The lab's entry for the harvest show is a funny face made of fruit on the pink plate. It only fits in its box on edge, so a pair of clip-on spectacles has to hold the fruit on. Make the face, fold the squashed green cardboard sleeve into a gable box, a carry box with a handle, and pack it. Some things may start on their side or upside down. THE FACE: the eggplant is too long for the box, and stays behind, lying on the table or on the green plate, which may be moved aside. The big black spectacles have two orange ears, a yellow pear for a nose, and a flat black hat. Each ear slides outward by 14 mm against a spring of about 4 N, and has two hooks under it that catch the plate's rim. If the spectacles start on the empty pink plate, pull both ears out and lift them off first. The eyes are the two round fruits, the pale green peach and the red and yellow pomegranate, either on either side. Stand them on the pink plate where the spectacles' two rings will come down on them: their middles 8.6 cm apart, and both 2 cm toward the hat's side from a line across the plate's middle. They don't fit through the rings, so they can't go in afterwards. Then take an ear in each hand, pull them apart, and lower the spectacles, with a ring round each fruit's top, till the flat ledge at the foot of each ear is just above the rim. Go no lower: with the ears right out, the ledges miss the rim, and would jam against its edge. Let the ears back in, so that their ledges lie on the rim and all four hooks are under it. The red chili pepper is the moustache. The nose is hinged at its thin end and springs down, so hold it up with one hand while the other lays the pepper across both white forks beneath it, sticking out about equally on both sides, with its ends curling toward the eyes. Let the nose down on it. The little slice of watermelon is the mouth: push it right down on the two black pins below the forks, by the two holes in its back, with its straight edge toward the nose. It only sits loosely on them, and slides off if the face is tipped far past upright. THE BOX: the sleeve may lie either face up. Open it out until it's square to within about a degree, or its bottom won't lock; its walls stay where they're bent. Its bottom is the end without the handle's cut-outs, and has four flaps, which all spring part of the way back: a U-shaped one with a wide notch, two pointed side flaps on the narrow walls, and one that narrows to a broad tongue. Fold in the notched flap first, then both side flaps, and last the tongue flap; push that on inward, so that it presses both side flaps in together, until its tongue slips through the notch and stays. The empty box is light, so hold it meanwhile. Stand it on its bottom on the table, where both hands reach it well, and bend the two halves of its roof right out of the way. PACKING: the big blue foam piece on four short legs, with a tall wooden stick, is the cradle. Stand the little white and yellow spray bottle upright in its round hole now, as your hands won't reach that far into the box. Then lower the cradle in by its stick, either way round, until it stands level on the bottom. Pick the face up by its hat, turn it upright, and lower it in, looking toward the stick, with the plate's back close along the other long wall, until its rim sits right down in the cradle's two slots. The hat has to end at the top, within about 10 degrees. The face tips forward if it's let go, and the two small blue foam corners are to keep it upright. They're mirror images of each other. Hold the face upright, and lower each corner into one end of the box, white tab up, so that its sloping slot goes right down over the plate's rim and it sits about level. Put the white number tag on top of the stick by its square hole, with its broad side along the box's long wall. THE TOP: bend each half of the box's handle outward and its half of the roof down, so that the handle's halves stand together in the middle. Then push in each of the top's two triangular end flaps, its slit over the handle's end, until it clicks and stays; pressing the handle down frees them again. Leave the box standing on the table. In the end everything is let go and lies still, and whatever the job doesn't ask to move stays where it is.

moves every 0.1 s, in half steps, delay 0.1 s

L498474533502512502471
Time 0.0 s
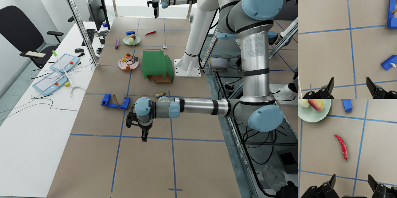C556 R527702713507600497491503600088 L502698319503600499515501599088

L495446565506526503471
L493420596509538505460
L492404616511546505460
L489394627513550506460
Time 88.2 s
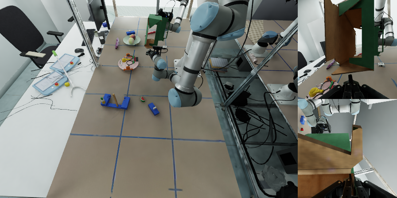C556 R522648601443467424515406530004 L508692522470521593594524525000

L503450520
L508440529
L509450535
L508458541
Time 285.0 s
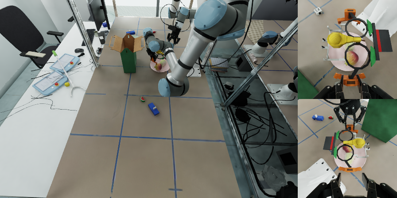C556 R560698548469590469433503574062 L518711509520597516566499425039

R502494502
R502496502
hold
hold
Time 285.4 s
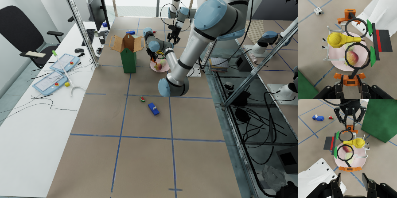C556 R560697548469590469433503575062 L518711509520597516566499425039

hold
L497504478
L487510419
L480514339
L476510265
L482506295
L491496271
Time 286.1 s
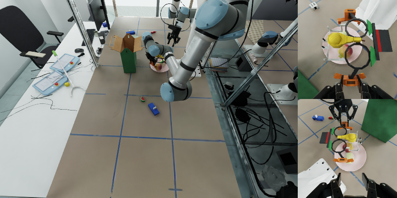C556 R560697548469590469434503575062 L516713493520597516566499425039

L502488280
L506484309
L507484362
L506488414
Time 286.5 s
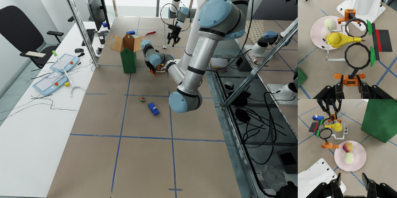C556 R560697548469590469434503575062 L516713467520597516566499425039

L504492455
L501494478
L501496490
L499496496
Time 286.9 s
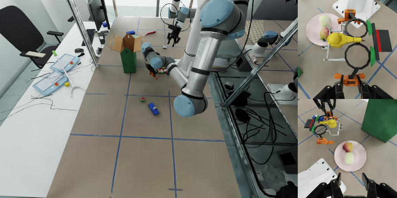C556 R560697548469590469434503575062 L516712459520597516566499425039

L500496498
hold
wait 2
R500486500500500500526
R500470500500500500526
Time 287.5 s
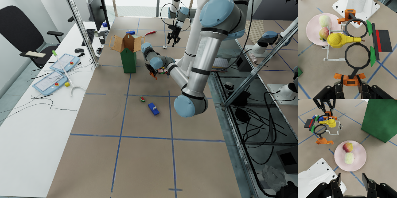C556 R560697548469590469434503575062 L516711459520597516566499425039

R500470500500500500526
R500474500500500500526
R500484500500500500517
R500490500
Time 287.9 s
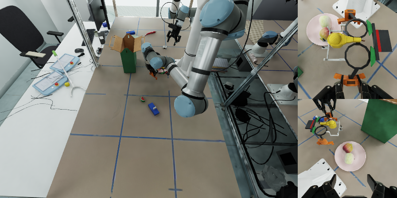C556 R560694548469590469434503575087 L516711459520597516566499425039

R500494500
hold
hold
R497514492502500498500
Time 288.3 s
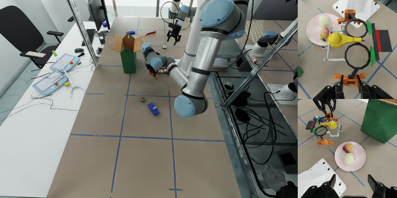C556 R560694548469590469433503575088 L516711459520597516566499425039

R486554474509498493500
R469604452520498485500
R444644431529500478500
R422660420534502471500
R410650419534504469500
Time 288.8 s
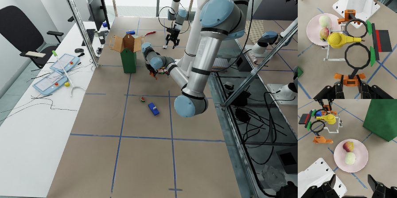C556 R557704543474593475433501574088 L516711459520597516566499425039

R416618435526504472500
R437576454517504479500
R460544473511502488500
R476522487505502493500
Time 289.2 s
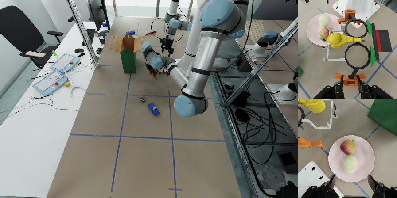C556 R548719535485598487434500575088 L516711459520597516566499425039

R487512494
R494506499
R496504501
hold
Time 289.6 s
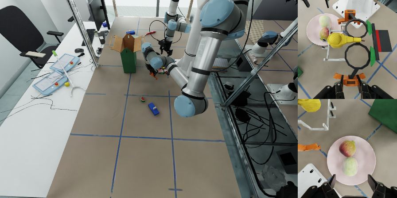C556 R546721533487598488434500576088 L516711459520597516566499425039

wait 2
R496512499
R495524497
R495534495
R493542493
R493546493
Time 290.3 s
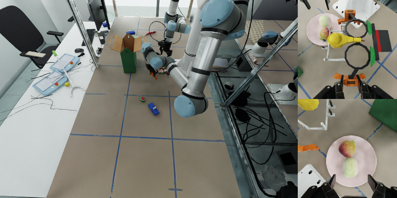C556 R545723533487598488435500576088 L516711459520597516566499425039

R493548493
R493548493
R493548495
R493550495
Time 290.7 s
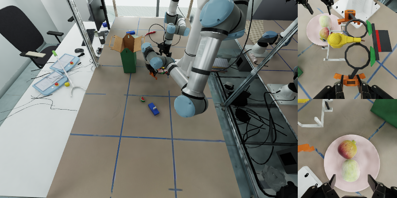C556 R545729532487598488435500576088 L516711459520597516566499425039

R493550495
R493550495
R495550495
R495540497
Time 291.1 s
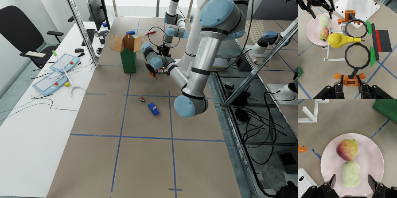C556 R544735531487598488435500576088 L516711459520597516566499425039

R498532498
R498524498
R500516498500500500460
R500510500500500500460
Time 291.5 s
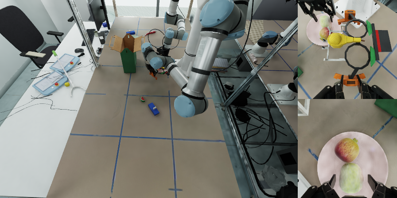C556 R543739531487598488435500576088 L516711459520597516566499425039

R500506500500500500460
hold
R502502500500500500460
R502502500502500500460
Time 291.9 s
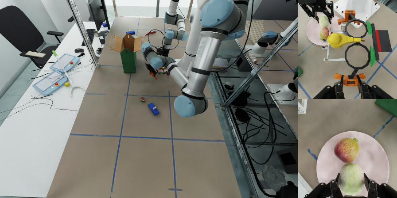C556 R543740531487598488435500576064 L516711459520597516566499425039

R502502502502500500460
R502502502502500500460
R502502502500500500460
hold
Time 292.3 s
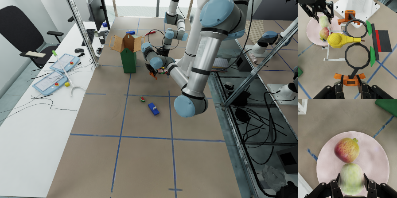C556 R543740531487598488435500576063 L516711459520597516566499425039

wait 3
R504498499
R508496499
R514492496502502500490
R518492496
R525492491500504500490
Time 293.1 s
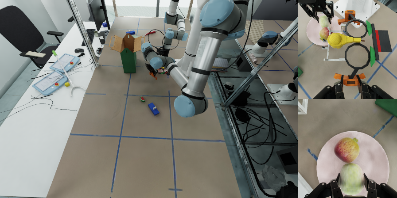C556 R543739531487598489435500576063 L516711459520597516566499425039

R529492488500506500490
R527496488
R523498491
R517502494
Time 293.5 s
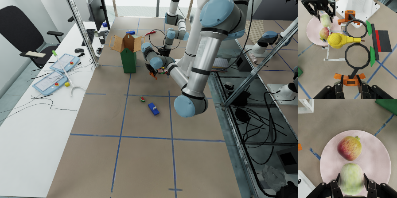C556 R546739530487599489436500577063 L516711459520597516566499425039

R511504494
R508504497
R506506497
R506506497
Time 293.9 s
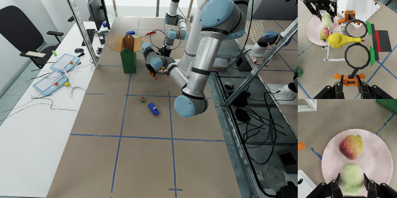C556 R547739529487599489437500578063 L516711459520597516566499425039

R504504497
R504502497
R504502499
R504502499500500500526
R504502499500500500526
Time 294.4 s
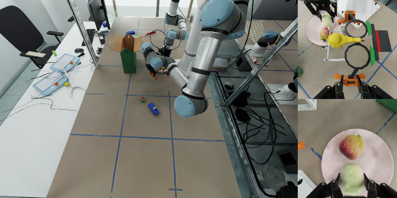C556 R547739529487599489437500578063 L516711459520597516566499425039

R504502499500500500526
R504502499500500500526
R504502499500500500525
R504500499500500500510
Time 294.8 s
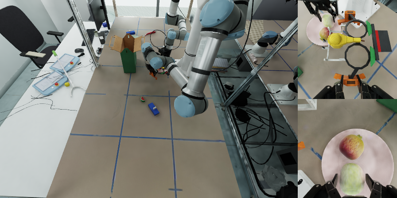C556 R547740529487599489437500578084 L516711459520597516566499425039

hold
hold
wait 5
R500460500
R500420500
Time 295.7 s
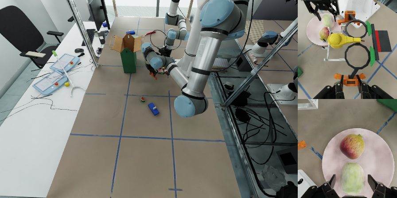C556 R548739529487599489437500578088 L516711459520597516566499425039

R508386511497500505500
R515364520495500507500
R528360541490500514489
R542364557486500518489
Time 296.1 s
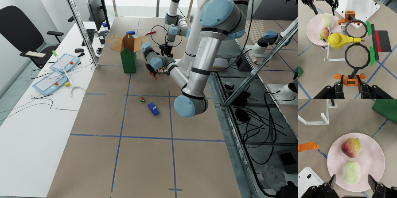C556 R549728530485598488437500578088 L516711459520597516566499425039

R552366570483500521481
R557368577481500523481
R560370581479500525480
R562370580479500525485
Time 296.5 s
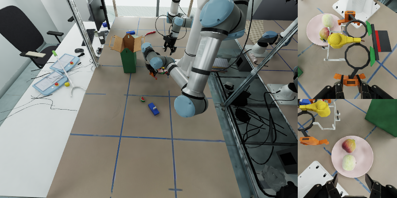C556 R555712538477596482437500578075 L516711459520597516566499425039

R545400562484500518489
R530432542490502514493
R515460524493502507500
R508480511
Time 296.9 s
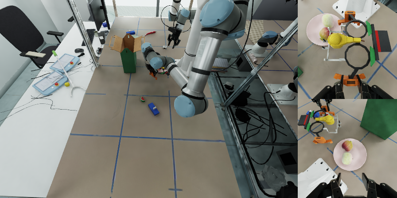C556 R561699546469592476437500578062 L516711459520597516566499425039

R503490504
R502496502
hold
hold
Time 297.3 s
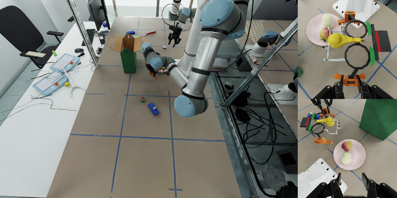C556 R562697547468591475438500578062 L516711459520597516566499425039

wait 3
L497504521
L492512576
L491518655502502498490
L495520731501504496490
L500516704
L510506737501504496490
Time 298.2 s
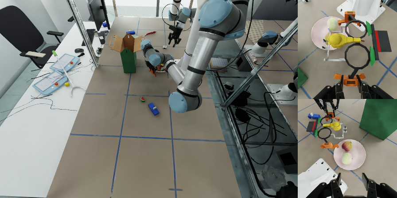C556 R562697547468591474438500578062 L515713474521596517566499425039

L520496735503504495490
L523492709
L521490653
L515492597
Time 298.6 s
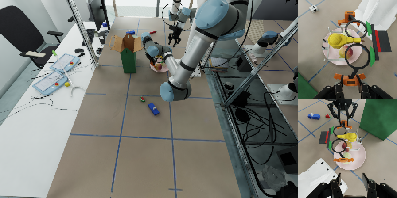C556 R562697547468591474438500578062 L517713504523596518564499423039

L509496551
L506500525
L502500512
L501502506
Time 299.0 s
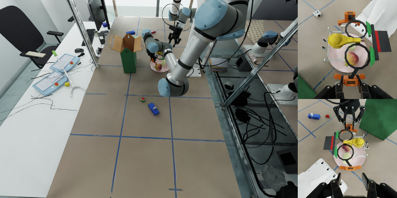C556 R562697547468591474438500578062 L518712510523596518564499423039

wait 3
R495512497
R491522495
R489530491
R487534492
